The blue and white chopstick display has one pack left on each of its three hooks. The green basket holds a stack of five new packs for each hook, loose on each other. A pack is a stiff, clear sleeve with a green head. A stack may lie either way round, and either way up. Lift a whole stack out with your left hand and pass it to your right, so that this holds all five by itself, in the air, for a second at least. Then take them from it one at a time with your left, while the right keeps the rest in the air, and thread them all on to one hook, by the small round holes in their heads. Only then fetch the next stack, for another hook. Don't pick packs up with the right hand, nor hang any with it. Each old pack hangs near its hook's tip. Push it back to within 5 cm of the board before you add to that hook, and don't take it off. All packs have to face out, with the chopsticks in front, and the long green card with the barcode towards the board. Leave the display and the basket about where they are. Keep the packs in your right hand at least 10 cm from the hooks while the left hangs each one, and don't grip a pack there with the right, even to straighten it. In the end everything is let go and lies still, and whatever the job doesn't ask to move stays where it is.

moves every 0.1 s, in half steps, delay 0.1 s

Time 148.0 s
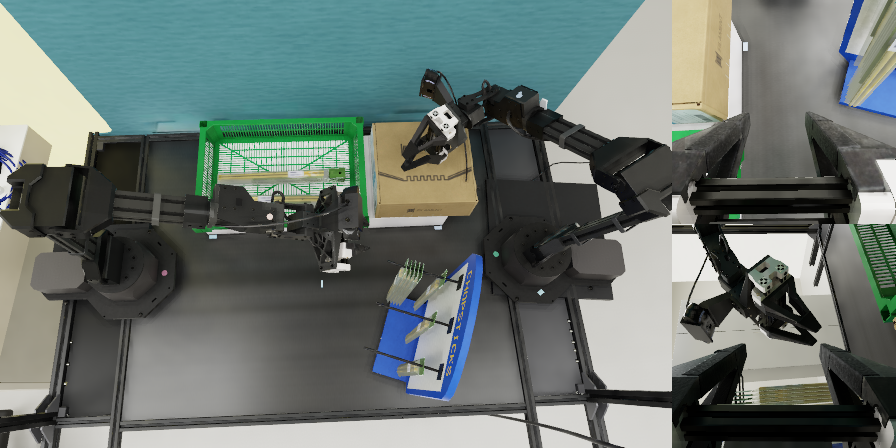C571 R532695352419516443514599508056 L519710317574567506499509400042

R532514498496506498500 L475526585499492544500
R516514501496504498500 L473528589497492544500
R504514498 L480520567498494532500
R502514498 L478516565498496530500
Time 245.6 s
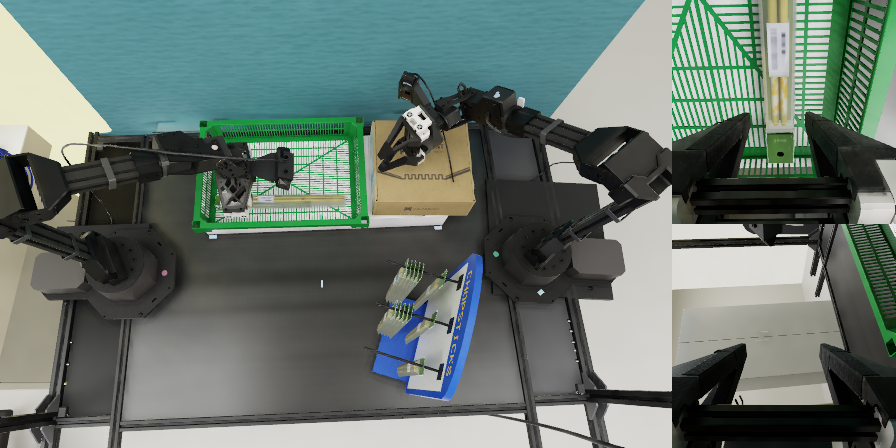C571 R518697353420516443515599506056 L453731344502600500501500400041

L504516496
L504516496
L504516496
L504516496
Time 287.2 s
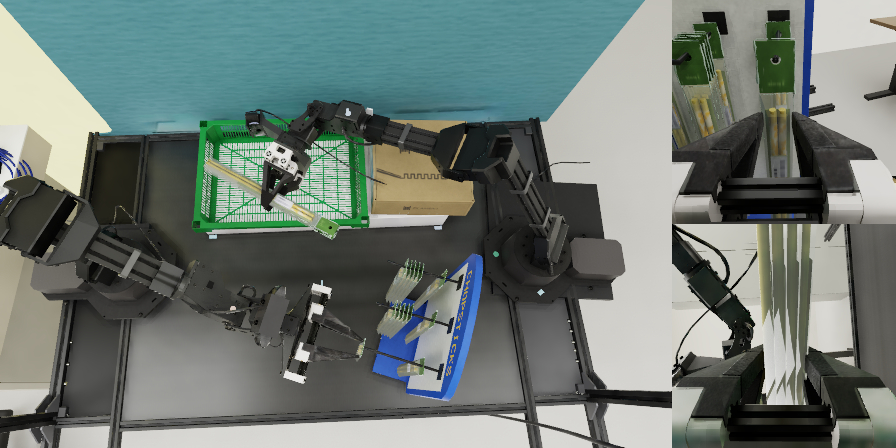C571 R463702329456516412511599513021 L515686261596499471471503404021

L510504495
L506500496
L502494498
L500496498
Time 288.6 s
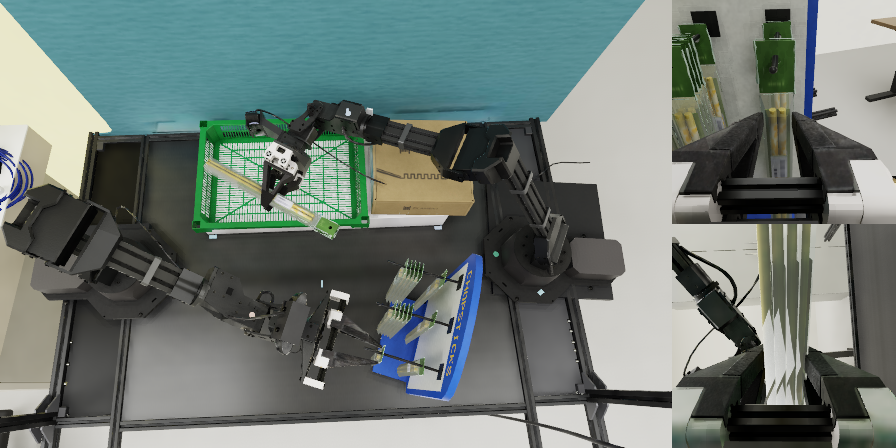C571 R463702329456516412511599513021 L522687258596498471471503404022

L502498500500500500510
hold
hold
hold
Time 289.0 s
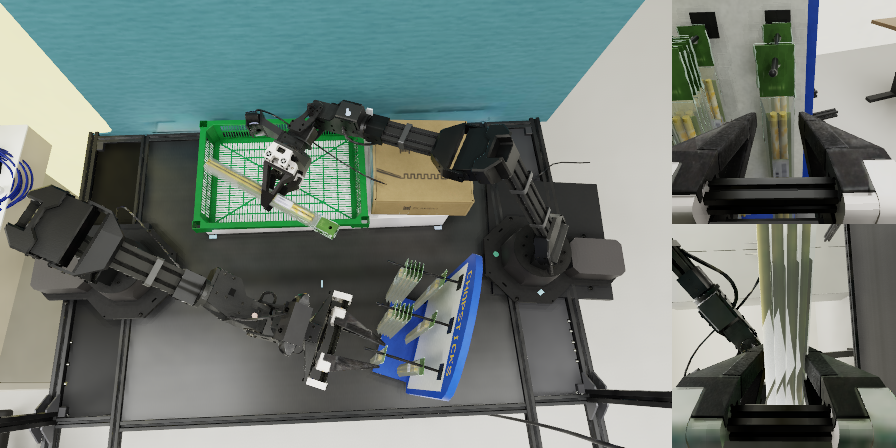C571 R463702329456516412511599513021 L523687258596498471471503404031

L480500507500500500517
L459498512500500500517
L454498525505500510510
L460500534513500523500
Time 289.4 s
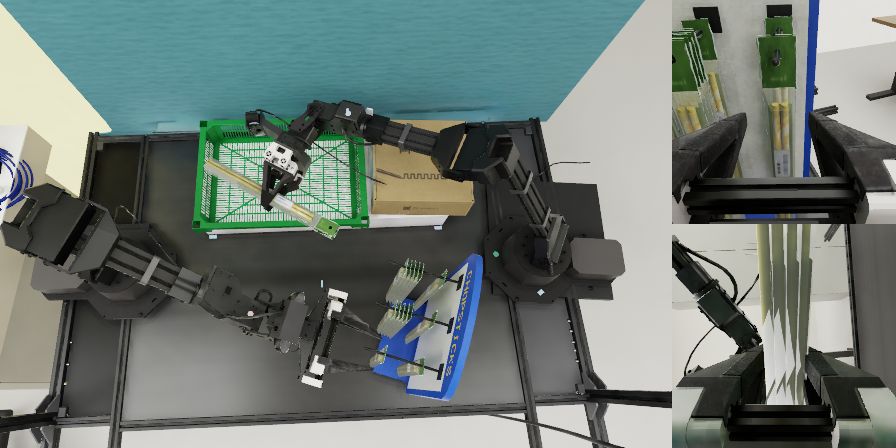C571 R463702329456516412511599513021 L519687260596500471471503404048

L471500544518500533500
L479504553520500539500
L481508557519500543500
L481498557520502541500
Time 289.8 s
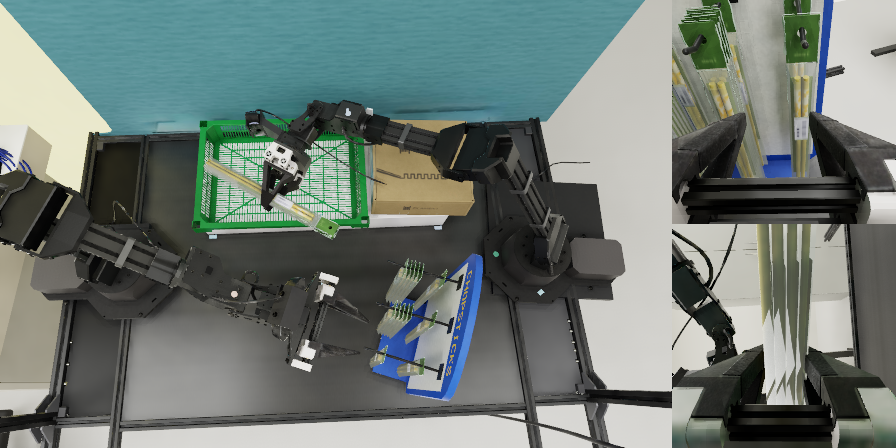C571 R463702329456516412511599513021 L515690268593525472469507405048

L477494557520502541500
L473492554518504541500
L470490558516504541500
L468490558516504541500
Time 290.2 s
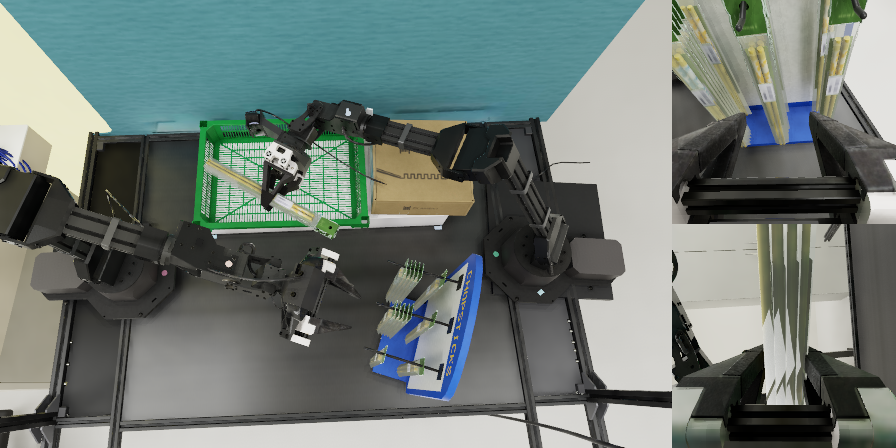C571 R463702329456516412511599513021 L510691279582552475466509406048

L468490562518504541500
L468492562518506541500
L468492564518506541500
L470494564518506541500
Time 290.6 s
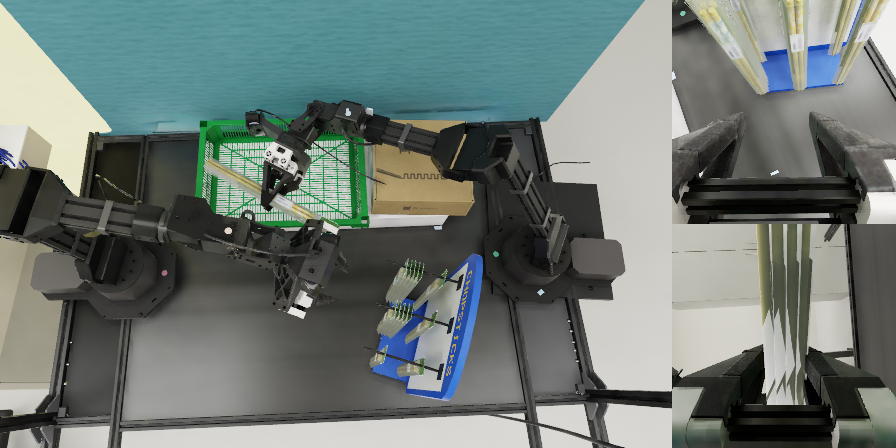C571 R463702329456516412511599513021 L504690290566573480461510408048

L472504566517506543500
L474506567517508545500
L472504568515508545500
L470504570515508545500
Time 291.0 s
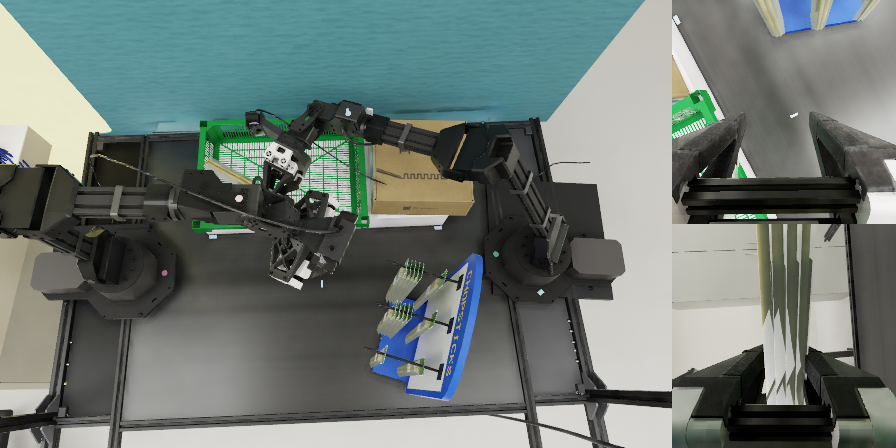C571 R463702329456516412511599513021 L499690303543589487456508411048

L468504570515506545500
L466504568515506545500
L475502543510506531500
L476502535506506526500
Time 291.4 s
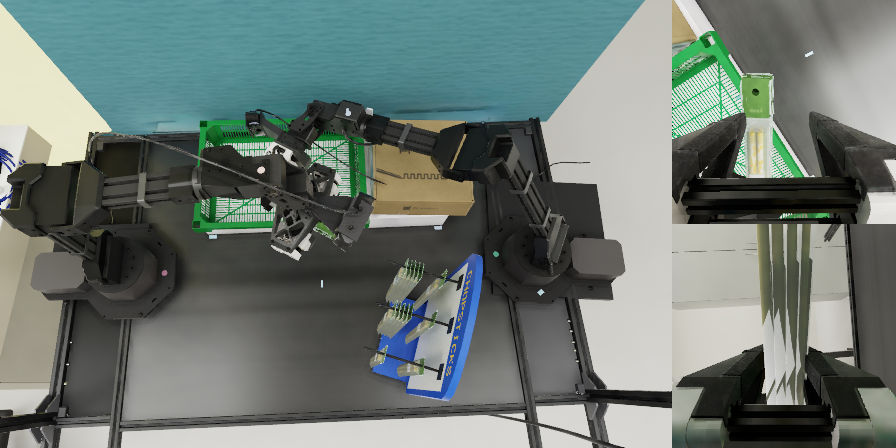C571 R463702329456516412511599513021 L493691315520598494452505412048

L474502532506506526500
L474504536506504526500
L480502525505502518500
L489510513503502510500
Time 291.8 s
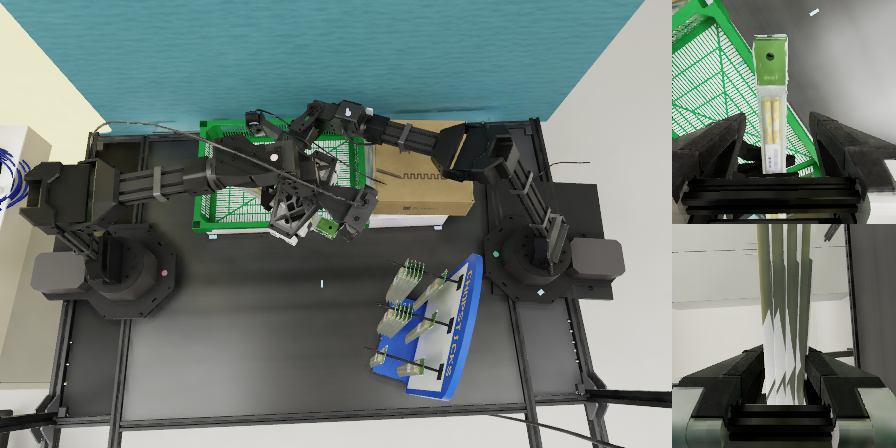C571 R463702329456516412511599513021 L489691321506600498450501413048

L494520504500504506500
L494524500500504506500
L492526500500502506500
L490526499500502506500
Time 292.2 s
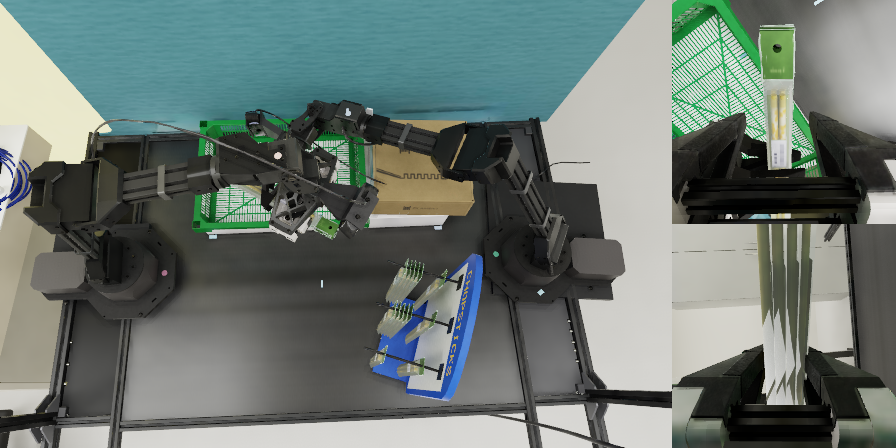C571 R463702329456516412511599513021 L489693321505600499450501413048

L492528500500502506500
L492526502500502506500
L492522500500502506500
L492520500500502506491
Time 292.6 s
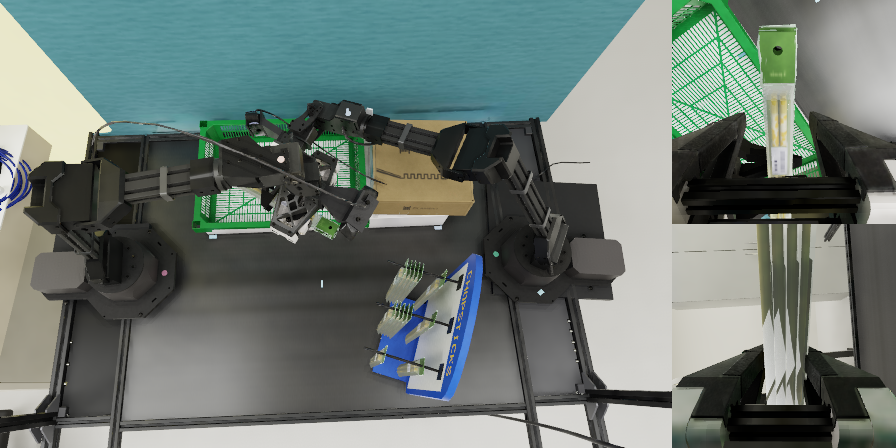C571 R463702329456516412511599513021 L489696322503600499450501413048

L494514498498502504491
L494512498498502504494
L492510496
L492510494
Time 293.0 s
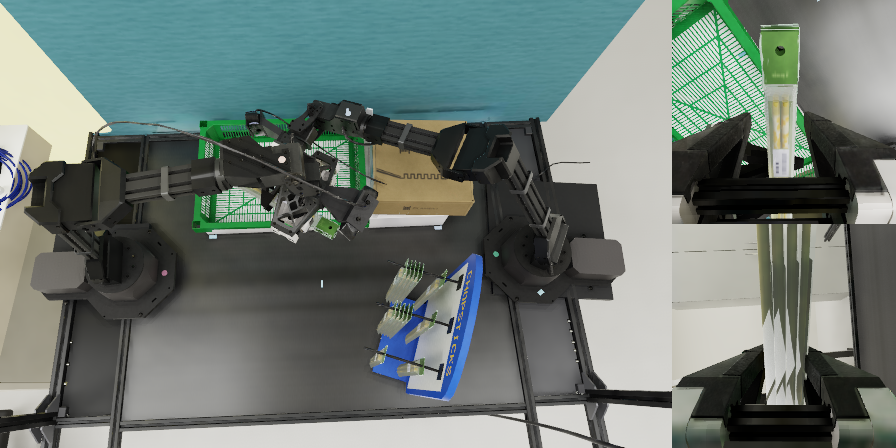C571 R463702329456516412511599513021 L488696322503600499450501413040

L494508496
L496504496
hold
hold
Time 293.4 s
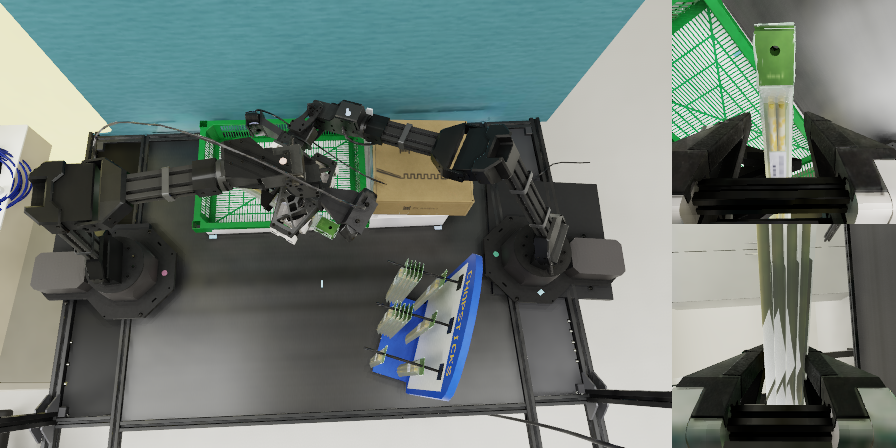C571 R463702329456516412511599513021 L488697322501600498450499414040

hold
hold
L500498498500502500461
L500500500500500500461
L502500500500500500474
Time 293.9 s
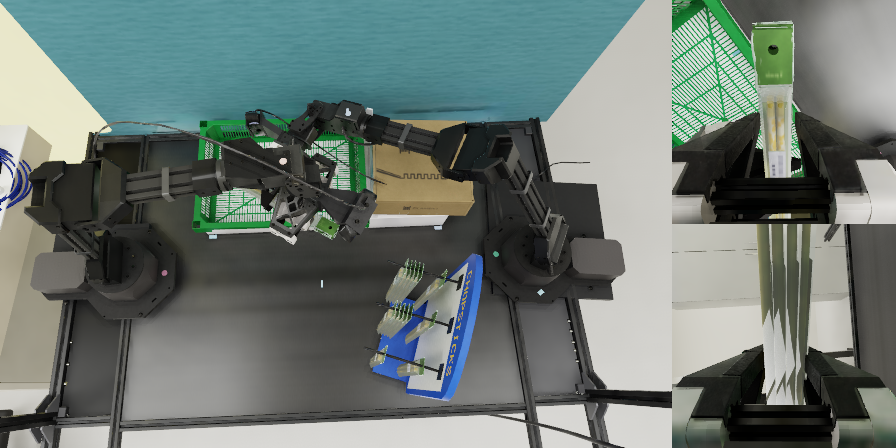C571 R463702329456516412511599513021 L488697322501600498449499414021

L502498498500500498480
L500498498500500500480
L500498500500500500480
R500500500500500500522
R500500500500500500522
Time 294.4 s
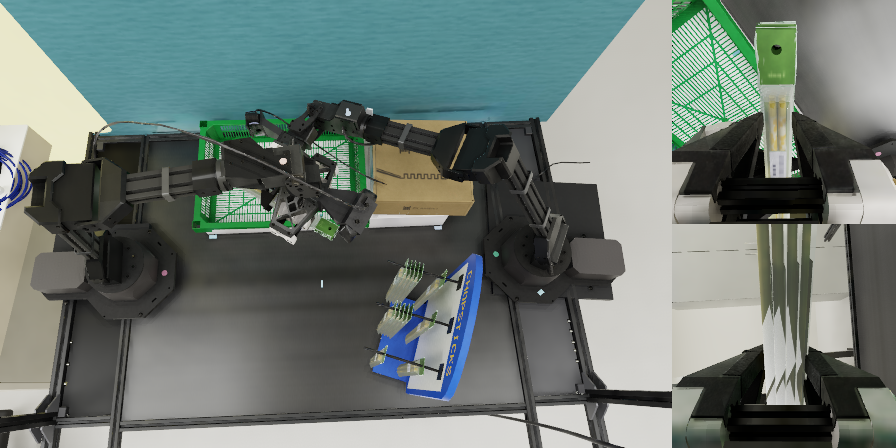C571 R463702329456516412511599513029 L487697322501600498449499414021

R500498500500500500513
hold
hold
hold
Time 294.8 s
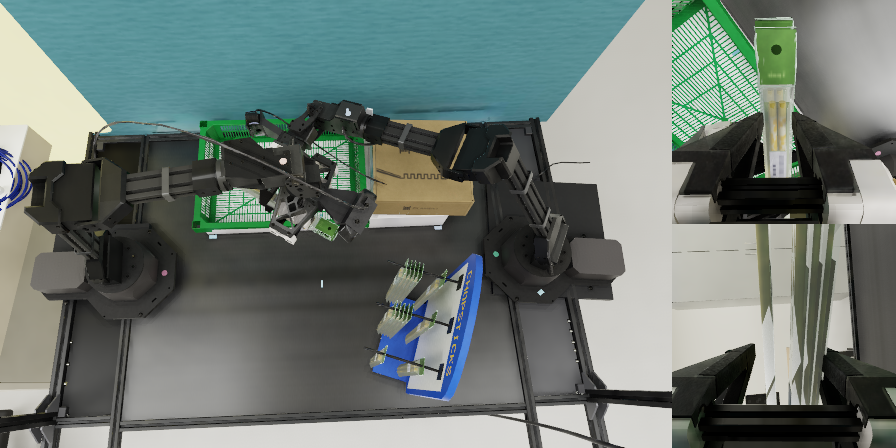C571 R463702329456516412511599513042 L487697322501600498449499414021

hold
L493500484
L484502467
L471502442500500496490
L465498424498502494490
L472496436498502492490
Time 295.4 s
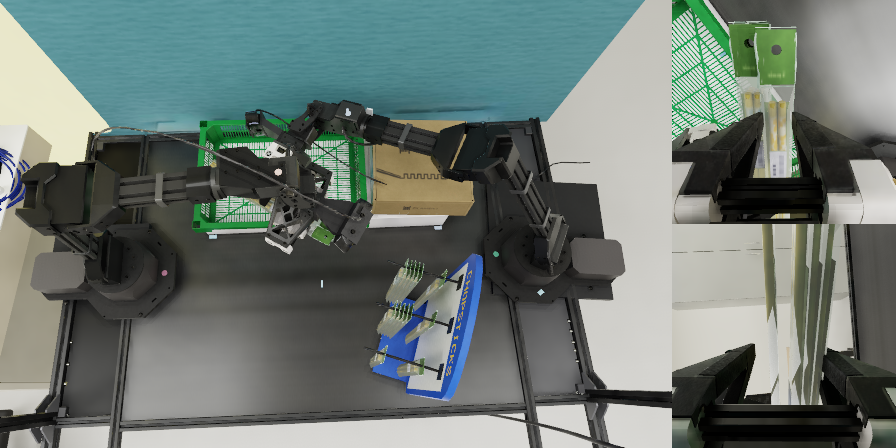C571 R463702329456516412511599513042 L484698314502600498450499414021

R500500500500500500495 L490498441493500482490
R500500500500500500495 L505498444490498469490
R500502500500500500494 L518494441486496459490
R500500498500500500494 L520492441485496457490
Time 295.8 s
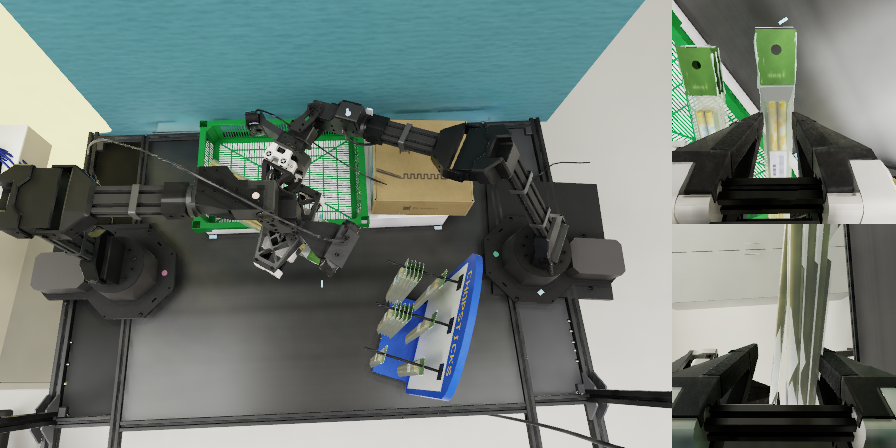C571 R463702329456516412511599513036 L485698305517598494450503413021

R500500500500500500494 L519492443483494457490
R500500498500500500494 L519490445480494459490
R500500500500500500494 L519488447480494459490
R500500502500500500494 L519486447482496459490
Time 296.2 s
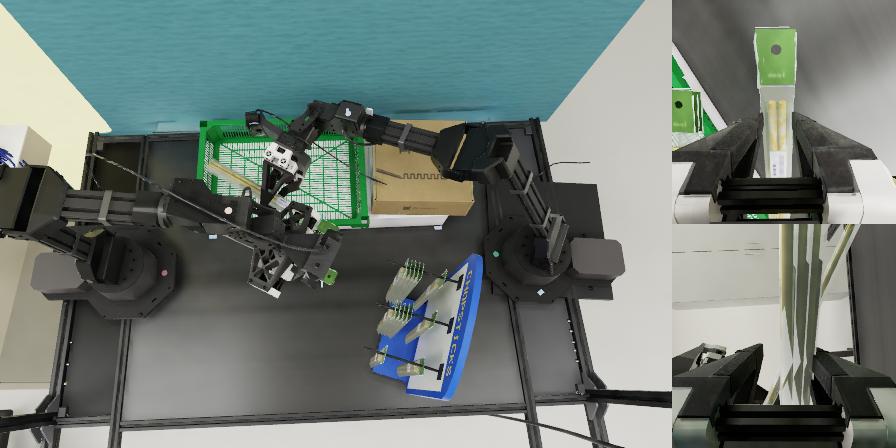C571 R463702329456516412511599513028 L490696295542589485454507411021

R500500500500500500494 L519486447480496459490
R500498502500500502494 L517488447480496459490
R500502500500500500494 L517488449480494459490
R500500500500500500494 L519488449480494459490
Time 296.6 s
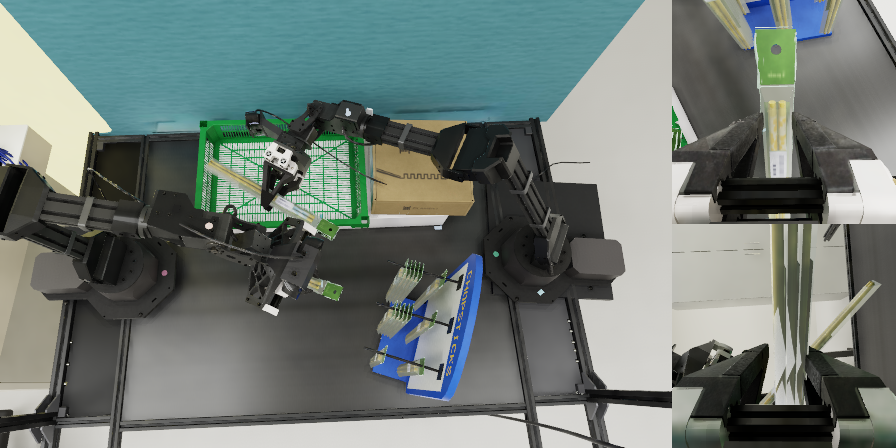C571 R463702329456516412511599513019 L495693286564574478459508409021

R500502500500500500494 L519488449480496459490
R500502500500500500494 L519490449480496459490
R500498500500500500495 L519488451480496459490
R500500500500500500495 L519490451480496459490
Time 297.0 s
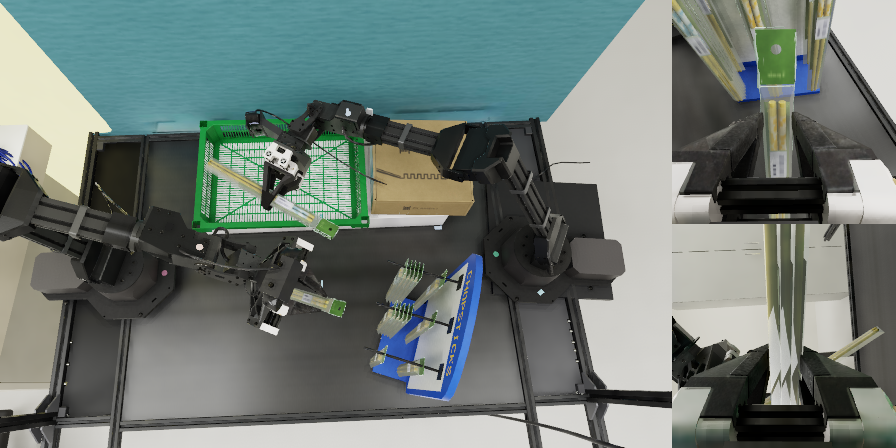C571 R463702329456516412511599513015 L499691277580553472463508408021

R500500500500500500495 L515488453480496459490
R500500498500500500507 L515490455482496459490
L513494459482496459490
L511494459482496459490
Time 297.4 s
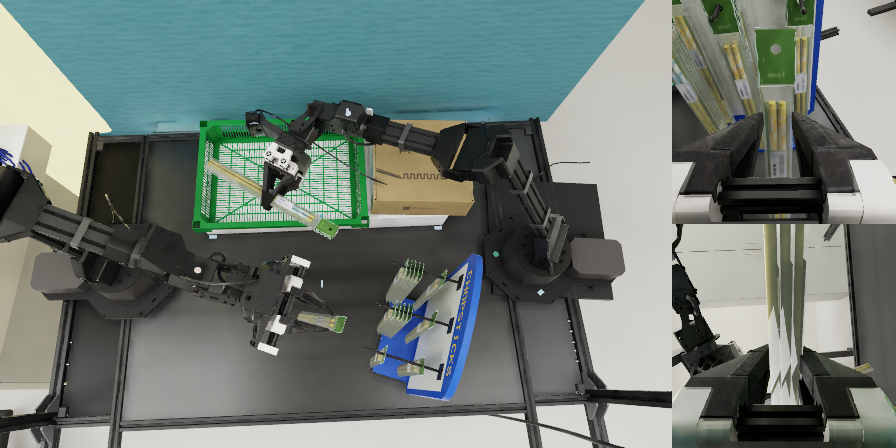C571 R463702329456516412511599513015 L502686269592527470468505406021

L510494461484498459490
L508494460484498461490
L516504475488498473490
L519512485493498488490
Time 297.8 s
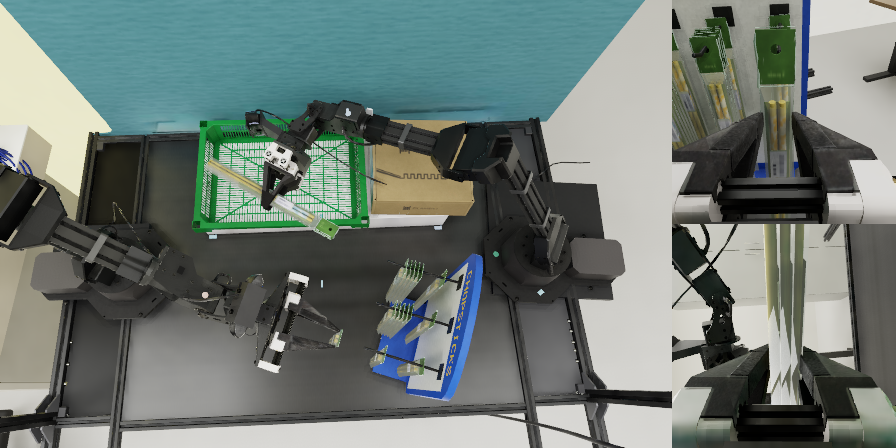C571 R463702329456516412511599513015 L505682263595501470470504405021

L522520493
L522514495498500498490
L520506497
L520504499500498494490
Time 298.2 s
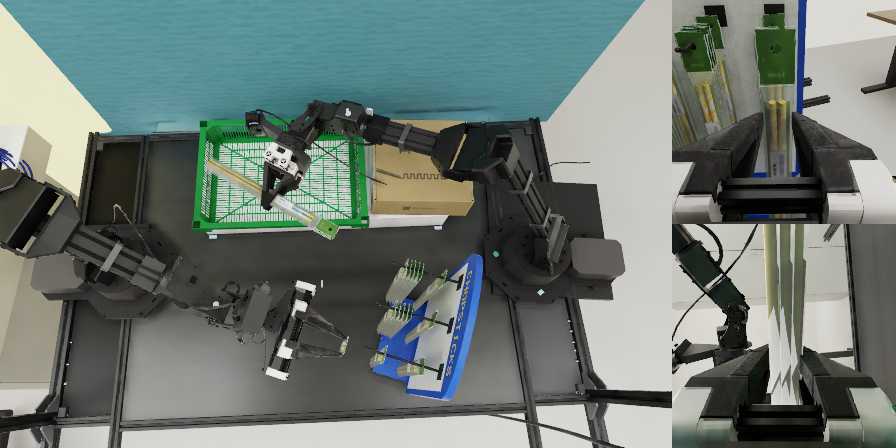C571 R463702329456516412511599513015 L508686261595501469469503405021

L520504503
L522504501
L516502503
L510498505
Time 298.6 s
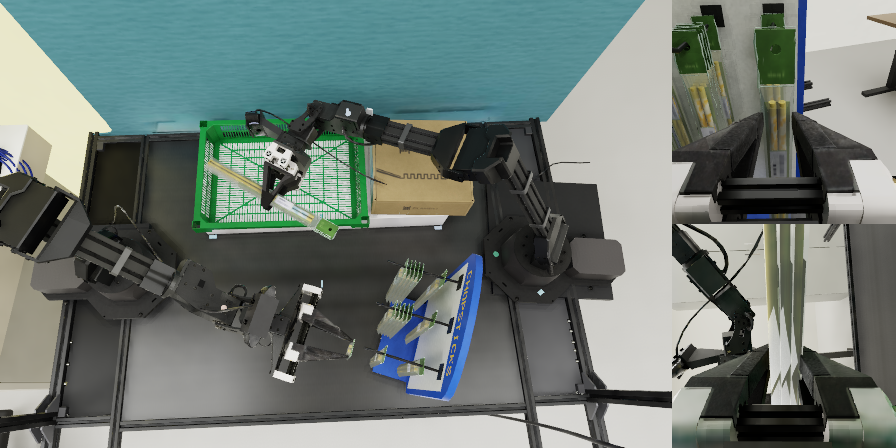C571 R463702329456516412511599513015 L510686261595499470470503405021

L506498504
L506498504
L506498504
L506498506
L504498504
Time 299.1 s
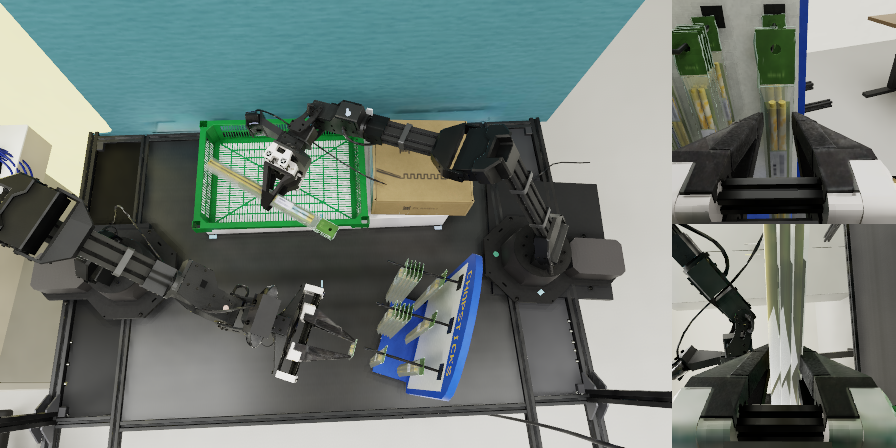C571 R463702329456516412511599513015 L511686261596499470470503405021

hold
hold
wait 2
L506500500
L512504501
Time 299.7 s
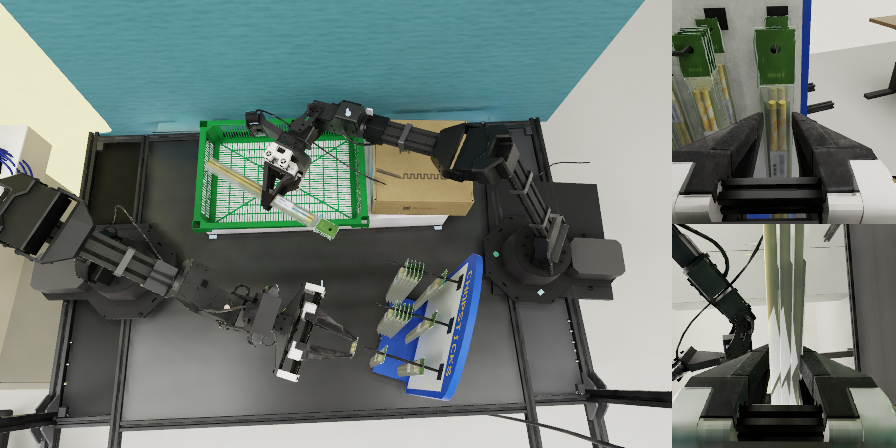C571 R463702329456516412511599513015 L512686261596498471471504404021

L510502499
L510504499
L512508497
L510506495
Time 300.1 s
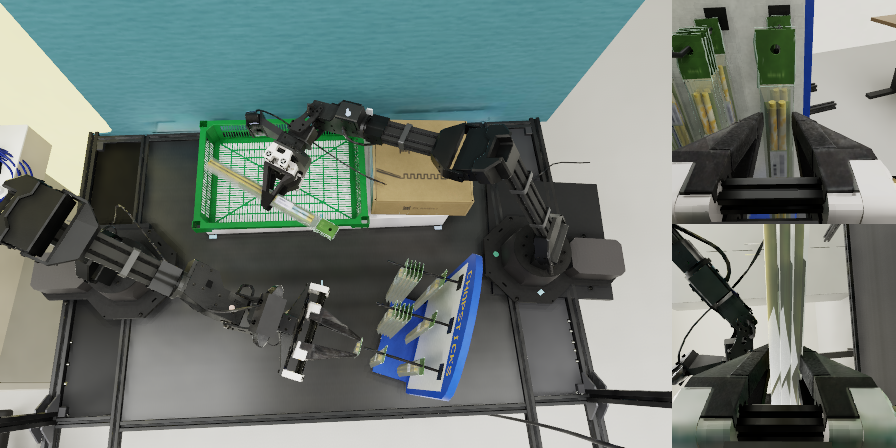C571 R463702329456516412511599513015 L514687261596499471471504404021

L512506497
L514504495
L510506495
L506502498
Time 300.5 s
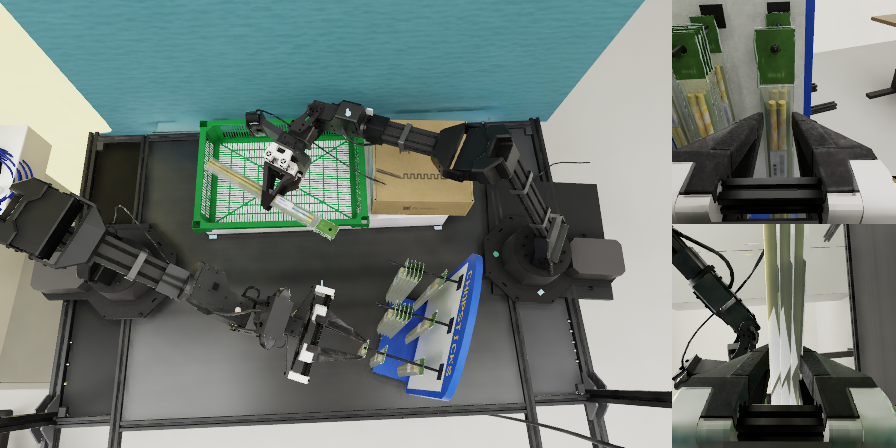C571 R463702329456516412511599513015 L516688260596499471471504404021

hold
hold
hold
hold
L504502496
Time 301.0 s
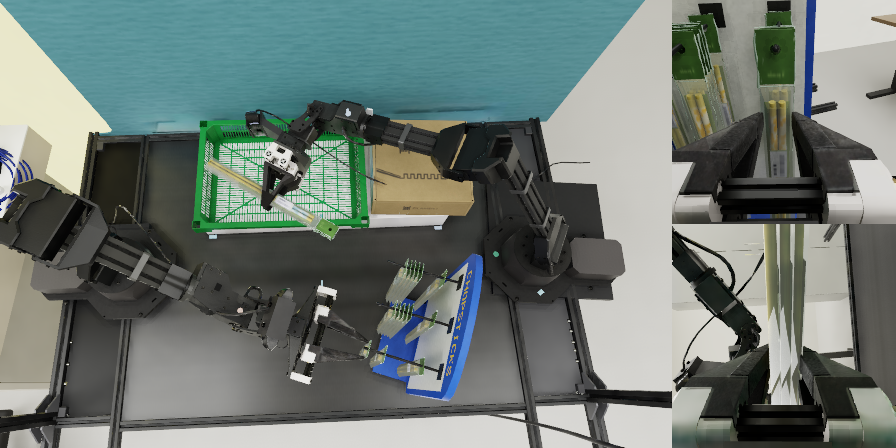C571 R463702329456516412511599513015 L516688260596499471471504404021

L512508497
L520504493
L527502492
L529500492
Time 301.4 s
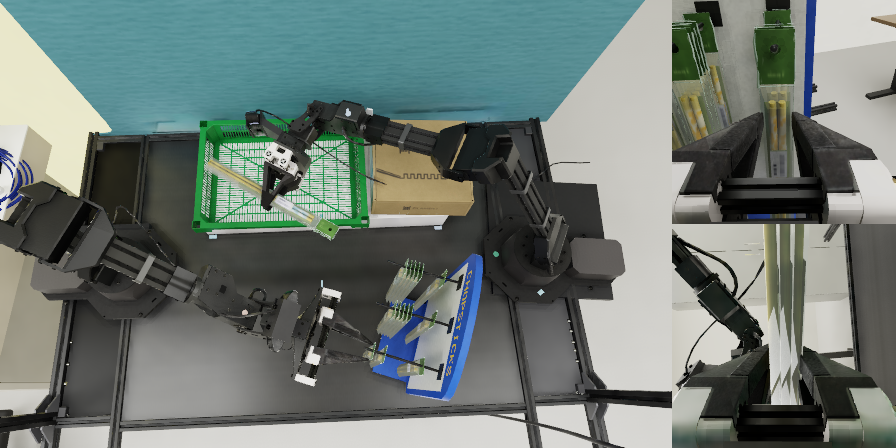C571 R463702329456516412511599513015 L519689259596498471471504404021

L527502492
L514500495498500500514
L508500498498500500512
L502498500498500500510
